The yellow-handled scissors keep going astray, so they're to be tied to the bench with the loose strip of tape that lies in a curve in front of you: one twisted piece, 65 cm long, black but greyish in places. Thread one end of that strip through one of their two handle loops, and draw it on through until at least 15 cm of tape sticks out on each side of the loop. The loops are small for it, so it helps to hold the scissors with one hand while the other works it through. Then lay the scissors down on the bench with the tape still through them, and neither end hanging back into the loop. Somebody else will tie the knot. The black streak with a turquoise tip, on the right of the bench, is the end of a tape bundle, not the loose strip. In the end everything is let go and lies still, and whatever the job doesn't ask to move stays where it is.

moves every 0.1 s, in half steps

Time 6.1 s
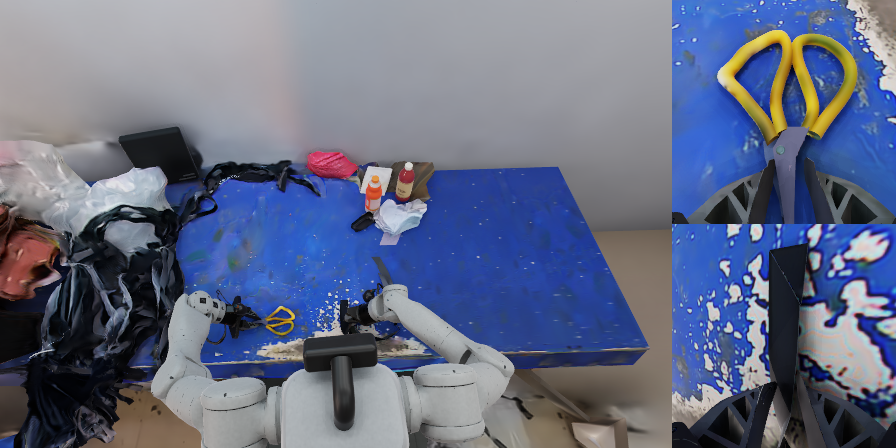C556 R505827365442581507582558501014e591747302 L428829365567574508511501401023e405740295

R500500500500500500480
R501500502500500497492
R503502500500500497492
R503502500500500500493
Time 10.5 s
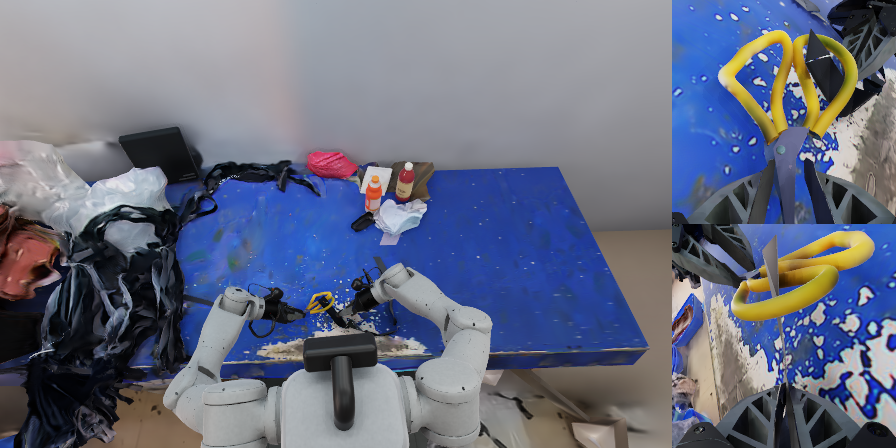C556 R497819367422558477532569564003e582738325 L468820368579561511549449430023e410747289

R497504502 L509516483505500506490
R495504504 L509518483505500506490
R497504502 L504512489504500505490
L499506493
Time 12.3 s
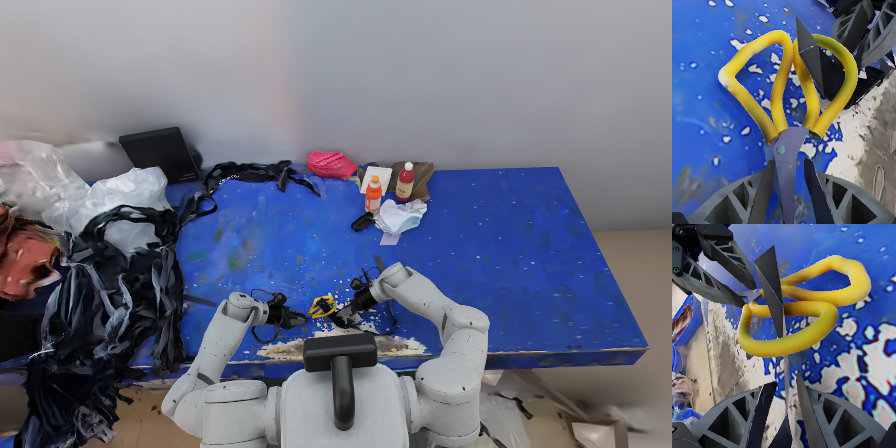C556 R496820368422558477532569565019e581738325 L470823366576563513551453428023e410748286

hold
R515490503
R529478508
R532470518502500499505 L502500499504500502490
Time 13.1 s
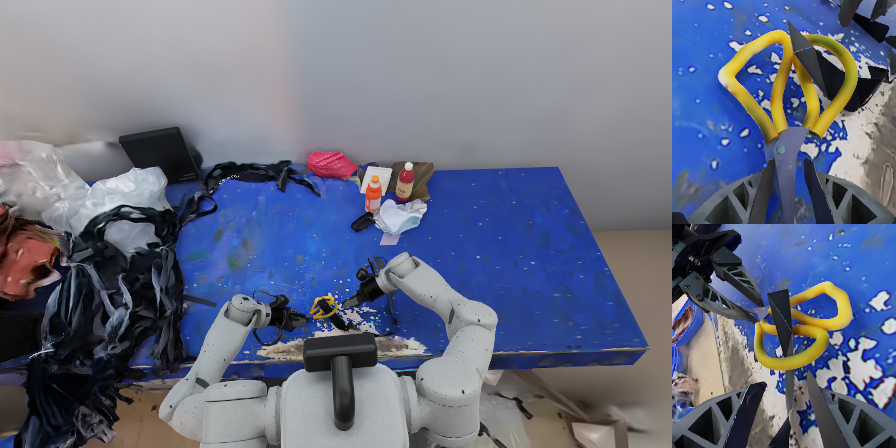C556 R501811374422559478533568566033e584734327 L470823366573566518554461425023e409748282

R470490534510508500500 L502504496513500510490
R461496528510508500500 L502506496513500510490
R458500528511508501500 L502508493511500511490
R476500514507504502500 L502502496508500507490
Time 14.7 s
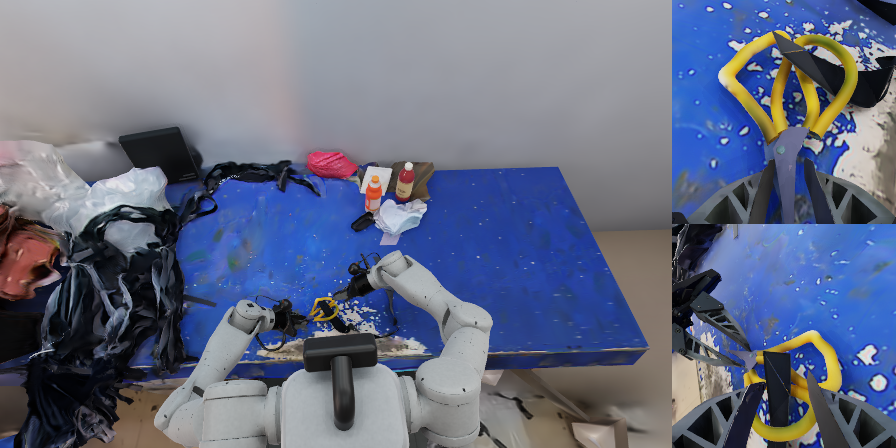C556 R493811381423563491540559570033e582737325 L471824365567570524556473422023e408748278

R486506483533524471500
R476496466537522473508
R473494465537522473508
R475498469534522476509
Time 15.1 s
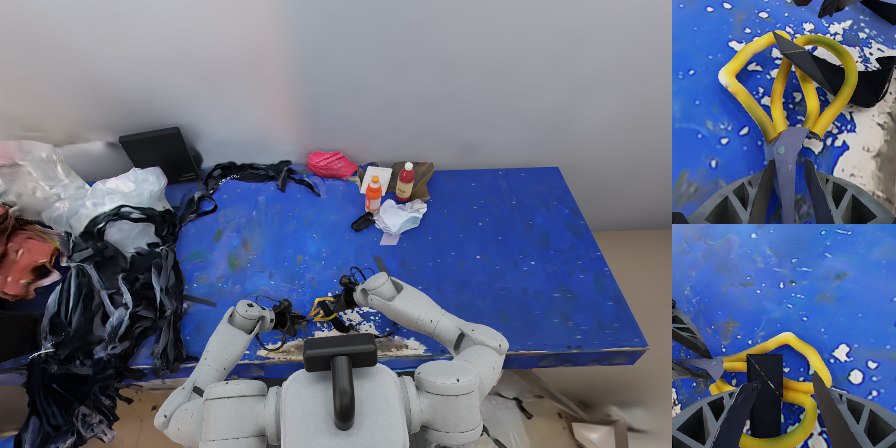C556 R491812378441577524564526572041e589742313 L471824365567570524556473422023e408748278

R474502470531520478505
R472516487519512485500
R468526498506504495500
R481532512
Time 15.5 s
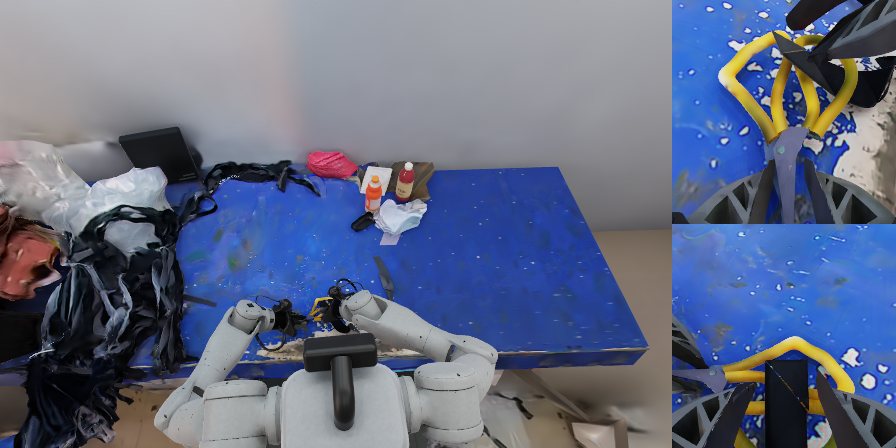C556 R485816376450578538572512569045e584748309 L471824365567570524556473422023e408748278

R484532512
R491516512502500499460
R498504507502500499460
R501500504500500500468
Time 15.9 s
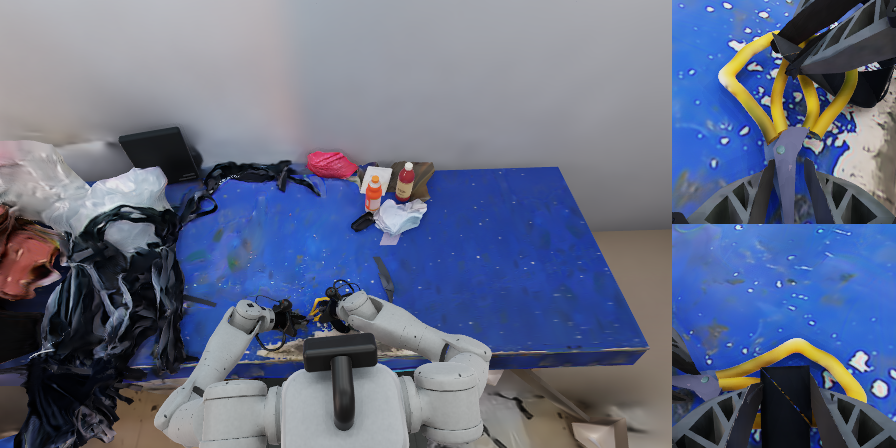C556 R483819377451578538572511569032e581749310 L471824365567570524556473422023e408748278

R502500503500500500468
R502500503500500500468
R499482506510504500490 L505496496494502492490
R499466508518508501490 L506492495487504487490
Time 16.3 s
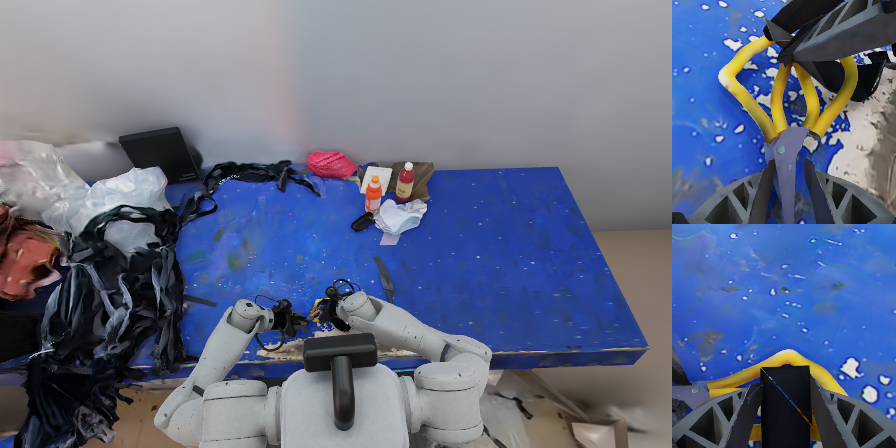C556 R484817379452576543573508568032e581750309 L471824364570568521554468422023e408748279

R494462502521508504490 L507490499486504486490
R497462502522508503490 L508488501488504484490
R497462500521508501490 L510488500488504484490
R494462499520508502490 L510488500486504486490
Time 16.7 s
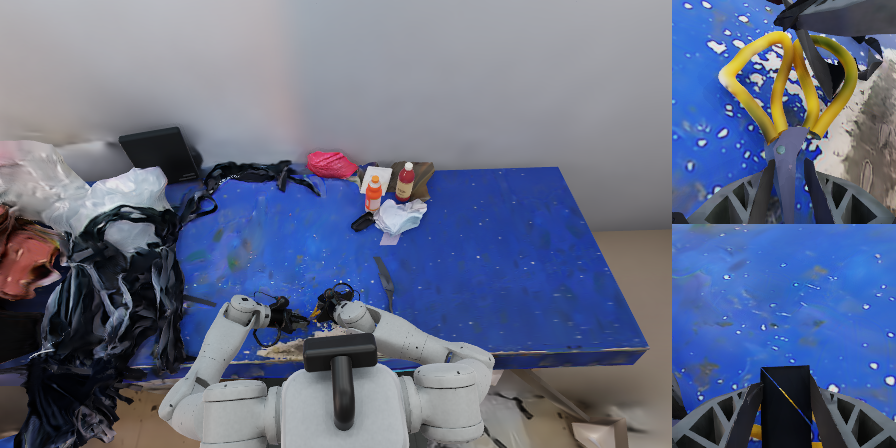C556 R483808380454567559577498563032e583751305 L472822363578562512547455425023e409748284

R496464501520508502490 L510488500486504486490
R496464501521508501490 L510488503486502486490
R493462501521508501490e493514475 L511488501485502484490
R492462499520508502490e490514475 L510488500485504484490
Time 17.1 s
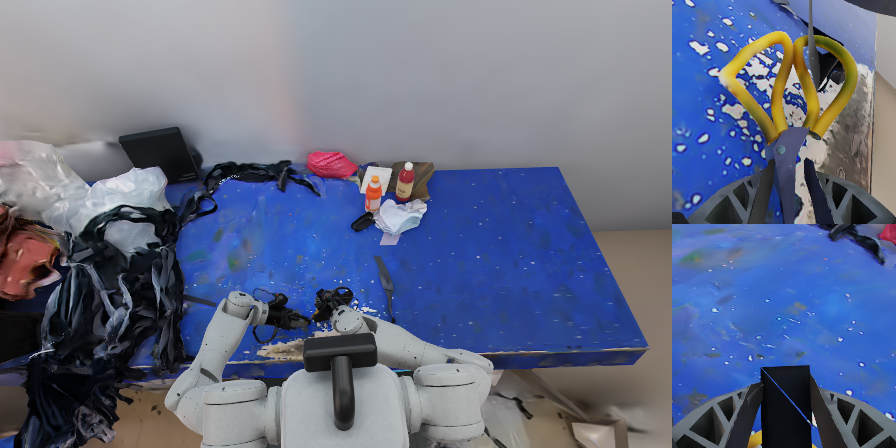C556 R482800382458556571581488557032e582753302 L474819362584554503540442429023e411748289

R496480498511504504490 L507494502493502491490
R499494498 L505498503
L504500499
L504500499
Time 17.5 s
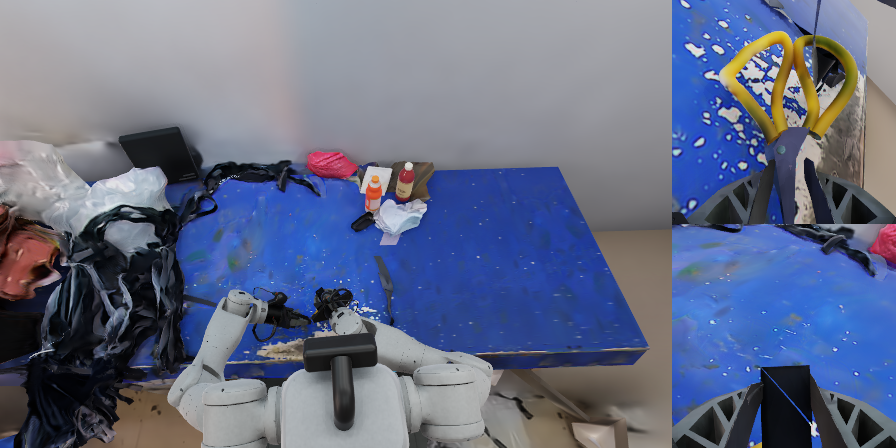C556 R482798382458553574582487556032e582754300 L474819362586552502538440430023e412748291

hold
hold
hold
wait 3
R497492502502504499490 L502500499
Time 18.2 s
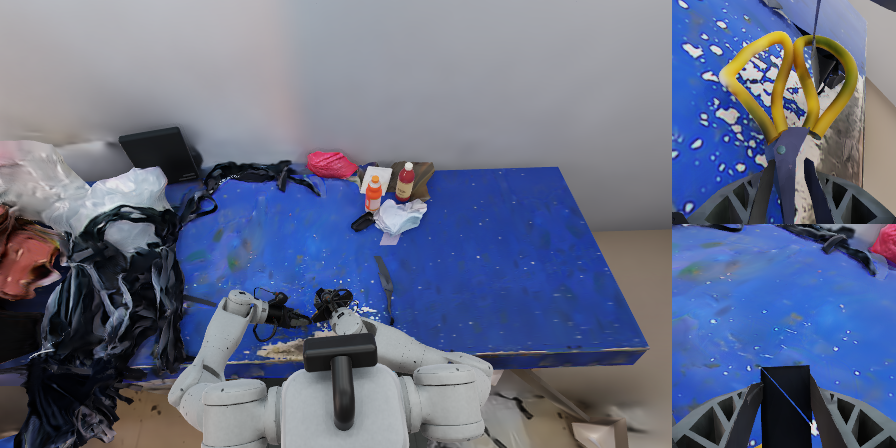C556 R482798381459553574582487555032e581754300 L474819362586551502538439430023e412748291

R494482505503506498490 L503498495
R488476504506504498490 L505498493
R491474507506506498490 L502500493500502500490
R492474509506506498490 L498502491
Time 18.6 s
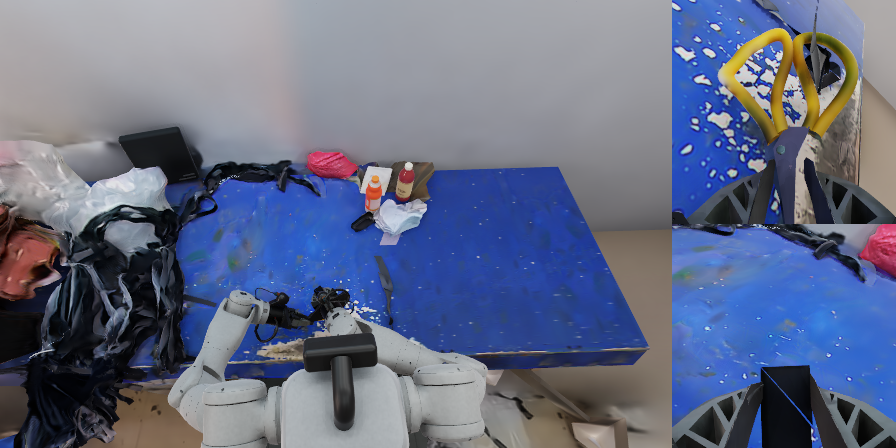C556 R481795382463552577584484552032e578755300 L476818362586550502537439430023e412749290

R490470510506506498490 L500502490
R494470512508506497490 L500504490498500501490
R493468513509506498490 L499504488497500500490
R493470513509506498490 L499504488
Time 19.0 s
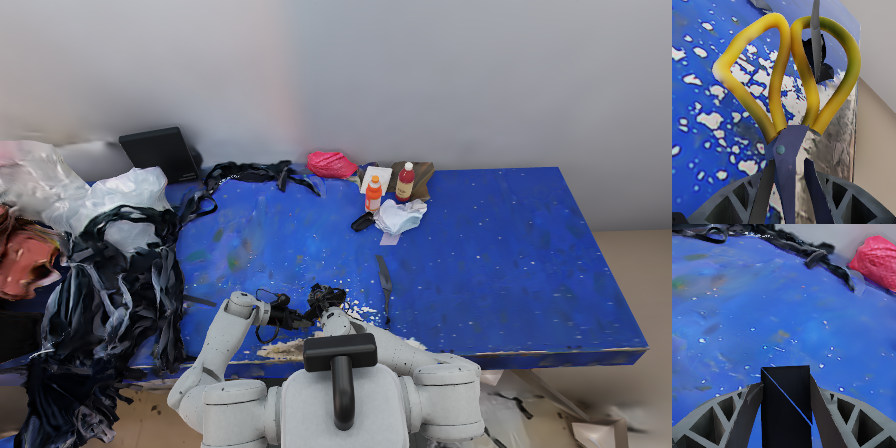C556 R479790383466550580585480548032e575757300 L477817360587550501536438430023e412749289

R493468513509506498490 L499506488
R493468513508506497490 L497506490500502500490
R494468515508508497490e473510495 L497506490
R497476512507506499490e482508494 L494508492
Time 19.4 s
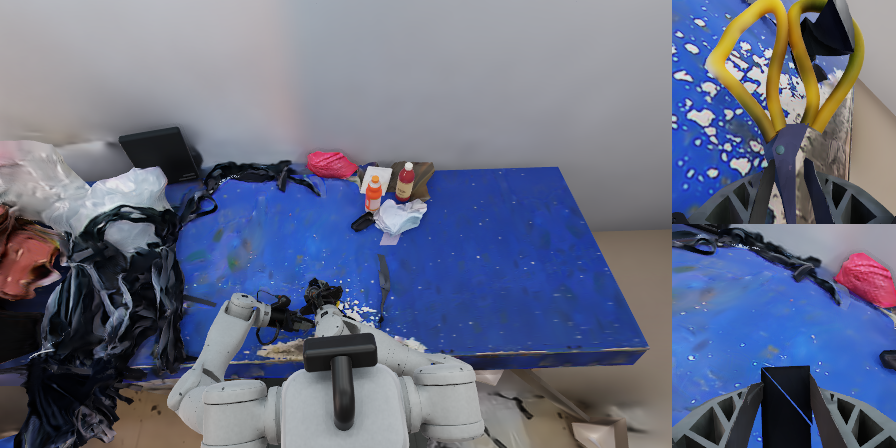C556 R477784385471546584587476544032e571758300 L478818359587549500535438430023e412749289

R500496503 L496504495
hold
hold
L496500501
L496500501
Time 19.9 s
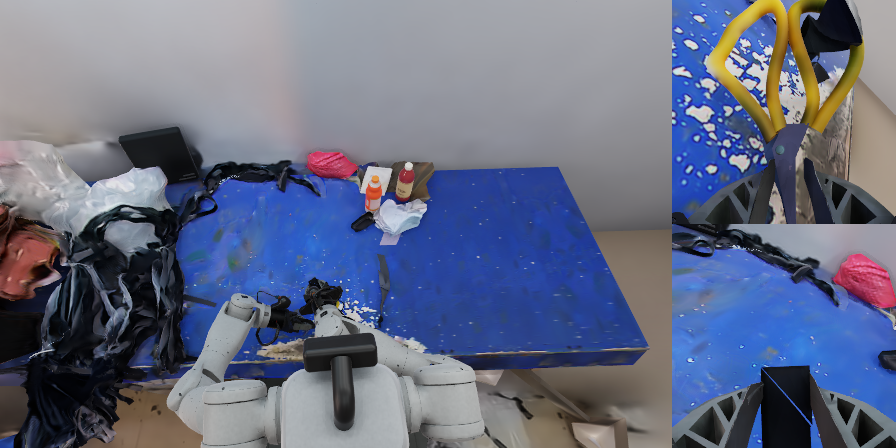C556 R477784385471546584587476543032e570758300 L477818358587549500535438430022e412749288

hold
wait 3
R505508493
R511516489498498501490
R509524483496494501490
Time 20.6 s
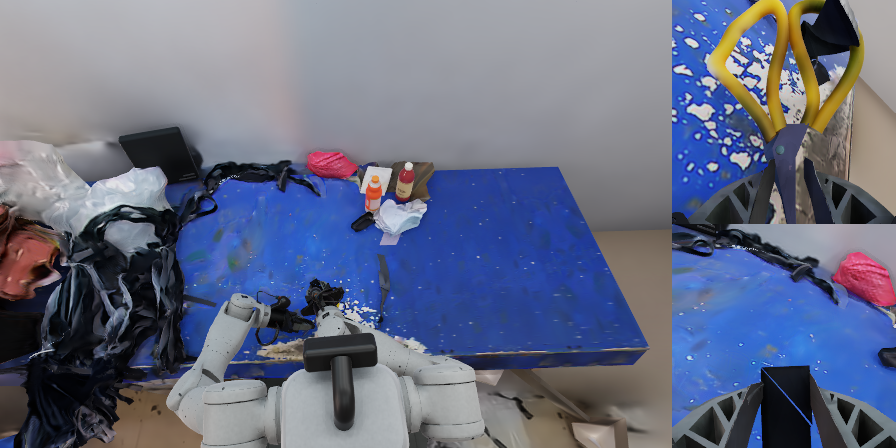C556 R479786384470546584587477543032e572758299 L477818358587550500535438430023e412749288

R502524480494490502490
R493526478490482503490
R488526479488478504490
R489518483489478506490
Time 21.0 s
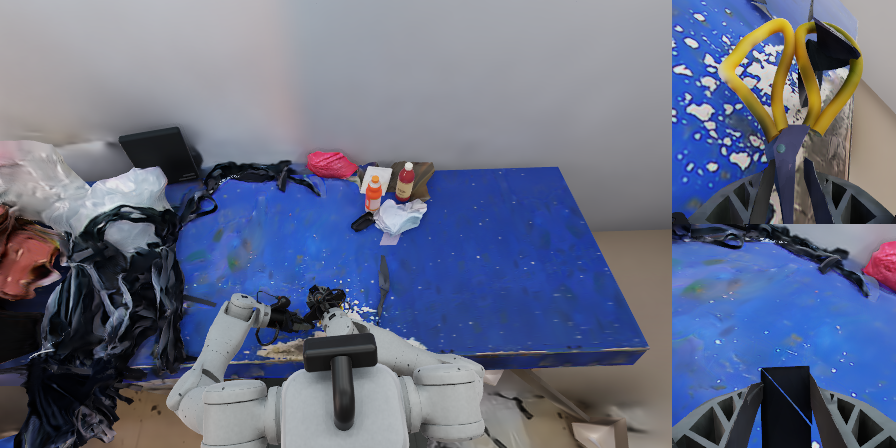C556 R477791380458550576581483556032e578756300 L477818358587549500535438430022e412749288

R489518483488478507490
R494508492492488503490
hold
hold
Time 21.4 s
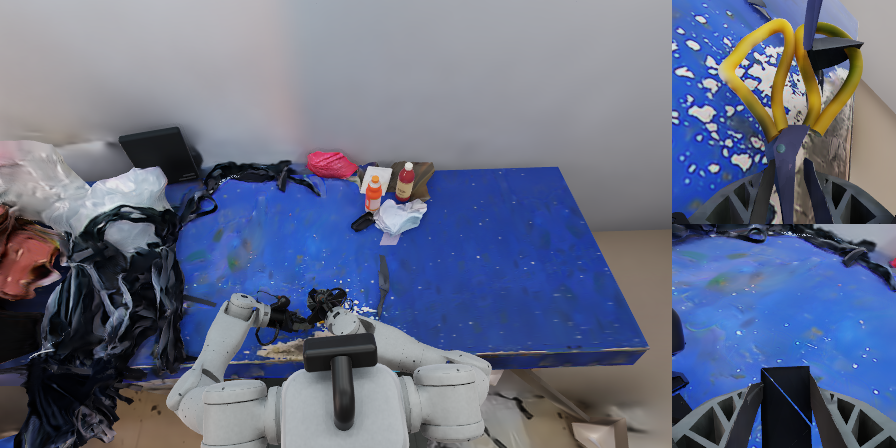C556 R476793378452553570577488562032e581753301 L477818358587549500535438430022e412749288

hold
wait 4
R497494500490486510490
R496488498478472520490
R507482509476470521490
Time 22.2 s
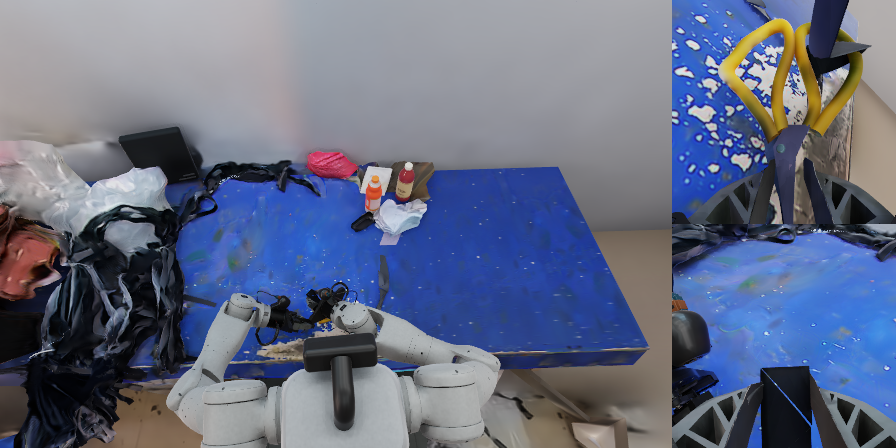C556 R474792377440554559570500571032e585750303 L477818358587549500535438430022e412749288

R505484509477470523490
R506490508477472523490
R506494508475472523490
R506496508476470524490
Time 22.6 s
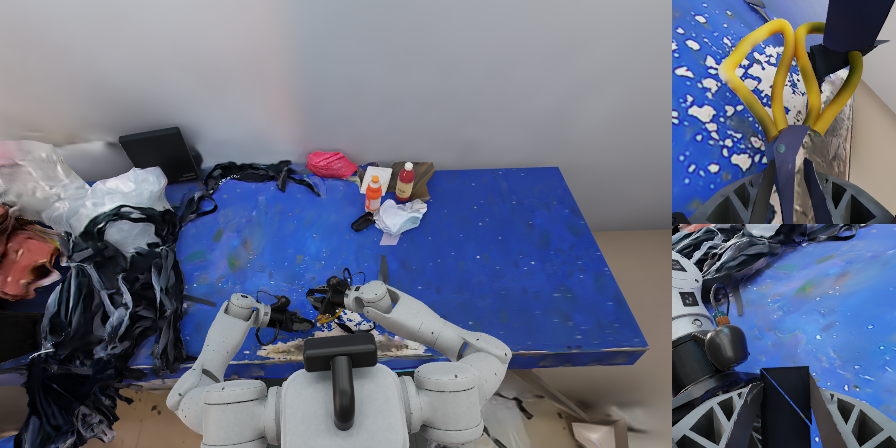C556 R473788375417548527545530584032e590743310 L477818358587549500535438430022e412749288

R507498509477470523490
R506504508475470523490
R502502506476470524490e455504540
R503504508476470524490e442506543
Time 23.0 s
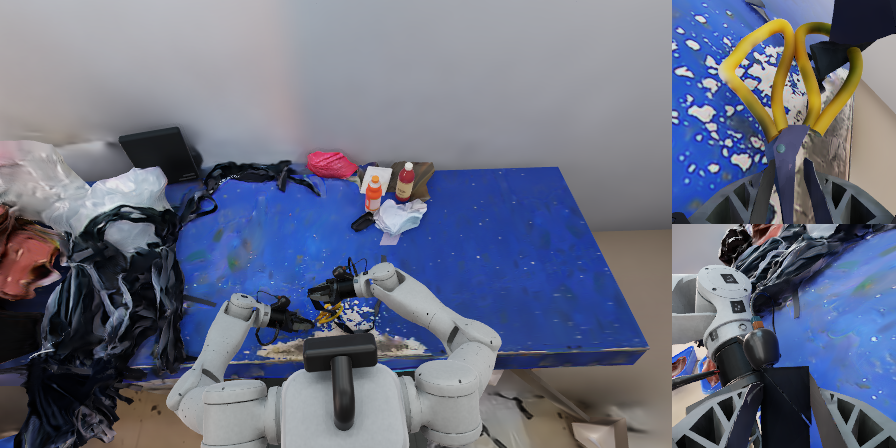C556 R473787374406533497515552584032e584742318 L477818358587549500535438430022e412749288

R501502507474470525490
R503506510486484511490
R506510511
R504506502
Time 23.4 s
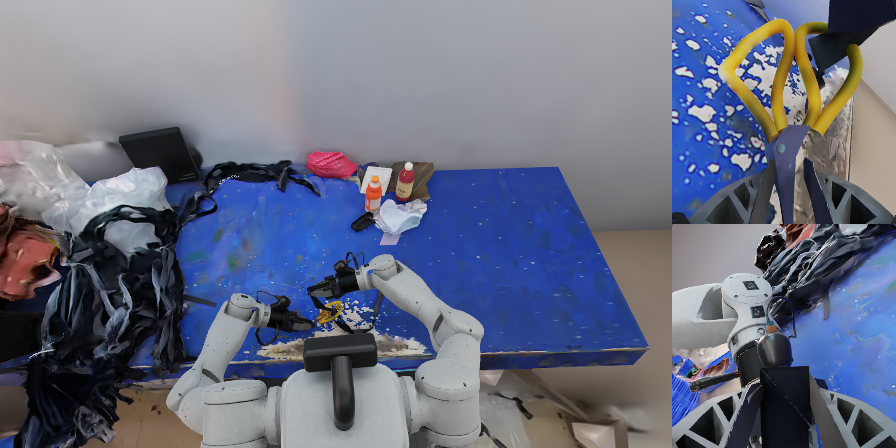C556 R473787375404524485502560580032e576742324 L477818358587549500535438430022e412749288

R502506499
R502504499
hold
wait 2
R504492492508502507490
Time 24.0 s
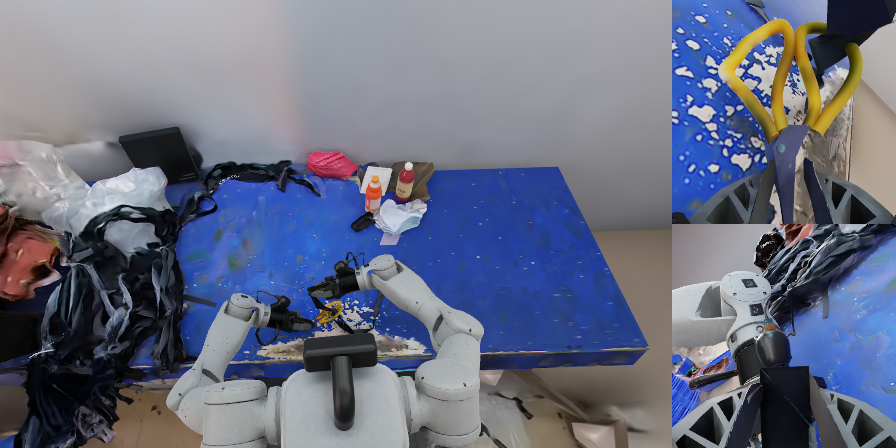C556 R473787375404524485502559581032e577742323 L477818358587549500535438430022e412749288

R505484483516504510490
R505484481516504510490
R504480482514502512490
R502480486513504510490
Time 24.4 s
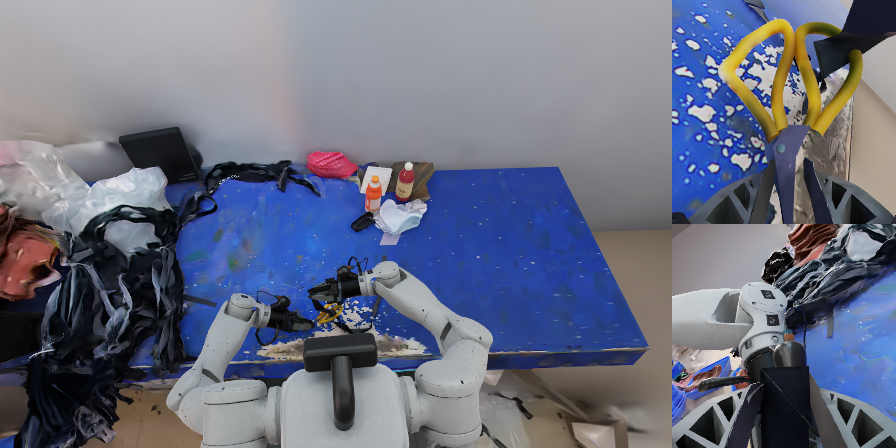C556 R473783372402517490500549587032e582743319 L477818358587549500535438430022e412749288

R500480490511504507490
R497478490509504505490
R496476495509504505490
R497476492511504507490
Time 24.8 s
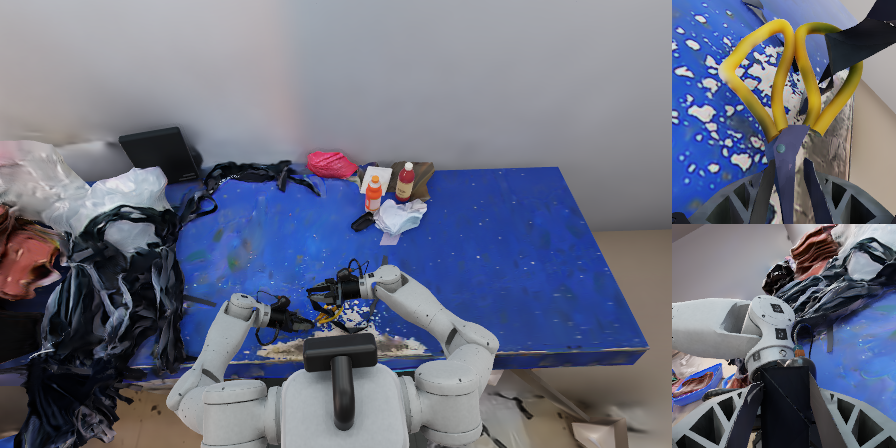C556 R473779370401514493500544590032e584744316 L477818358587549500535438430022e412749288

R496476495511504507490
R498488494
hold
hold
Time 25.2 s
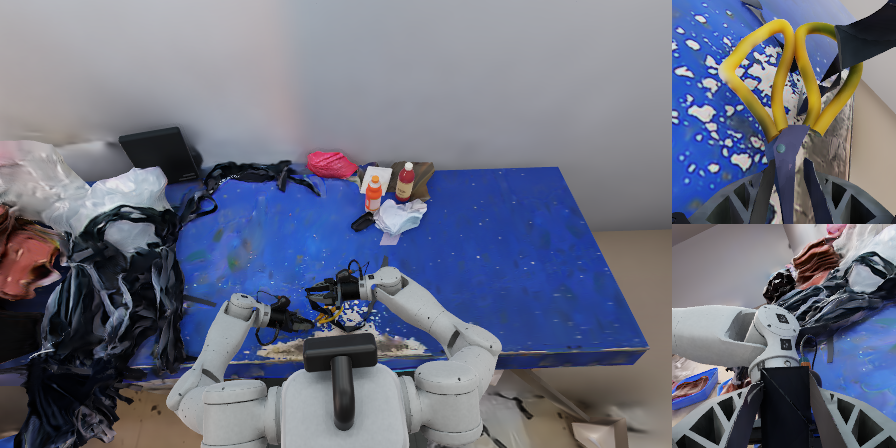C556 R472776369401511495500539592032e586744314 L477818358587549500535438430022e412749288

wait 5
R495494507498502497490
R490490513498504494490
R485482517498504494490
R485480517498504494490
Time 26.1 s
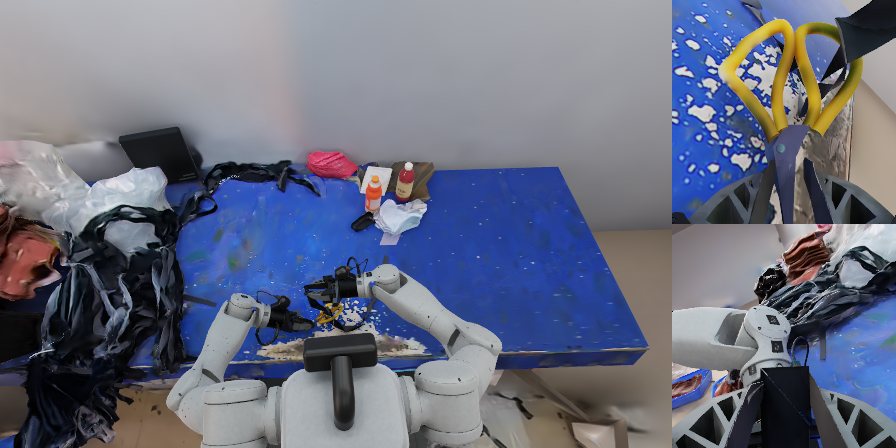C556 R471775372401516498505541591032e586743315 L477818358587549500535438430022e412749288

R484480515498504494490
R484480515496504495490
R484480515498502497490
R484480515499502496490
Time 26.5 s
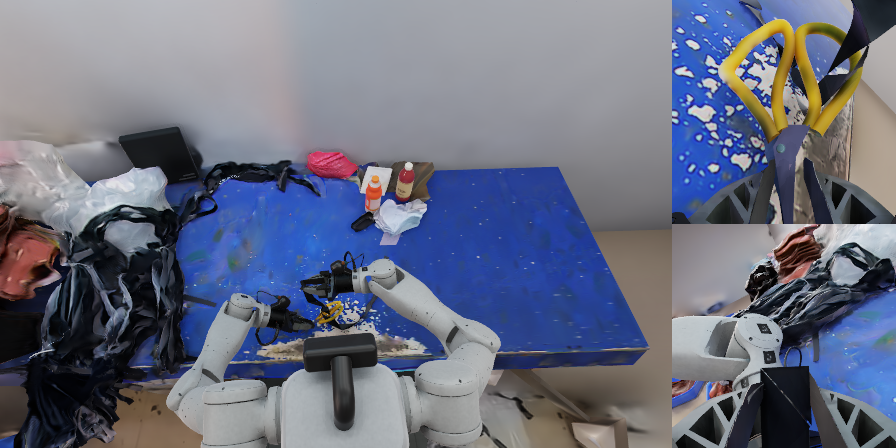C556 R468772375402520500509543590032e585742317 L477818358587549500535438430022e412749288

R484480515498504494490
R483480514498504494490
R489486509
R494490502
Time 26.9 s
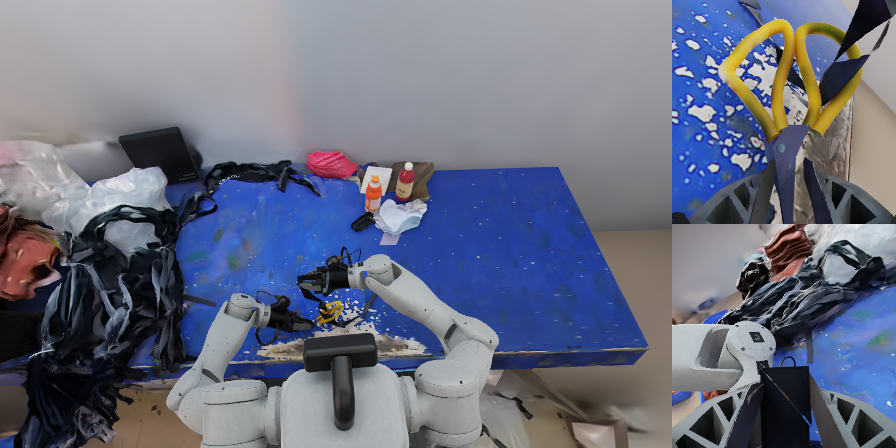C556 R466770377403524502513543589032e584742319 L477818358587549500535438430022e412749288

R497496500
R498496501
hold
hold
hold
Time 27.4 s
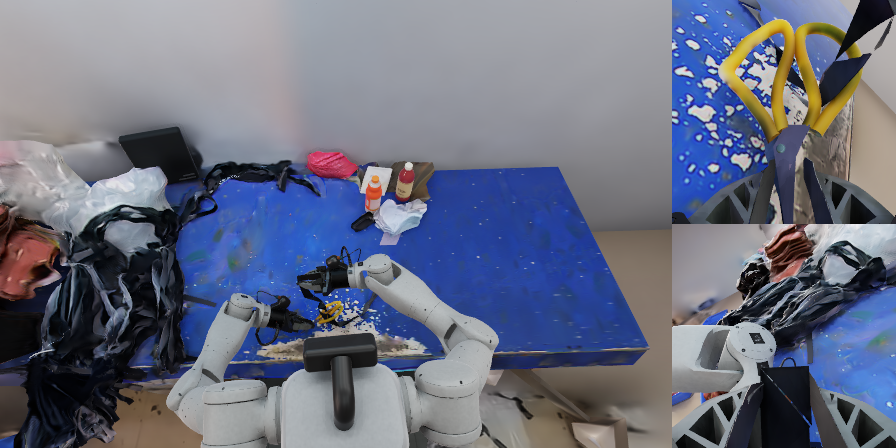C556 R465769377403524502513543589032e583742319 L477818358587549500535438430022e412749288

hold
hold
R488528520495510491490 L493502501504498512490
R477556539492520481490 L484506500506496523490
R474566541491522476490 L480504498508496527490
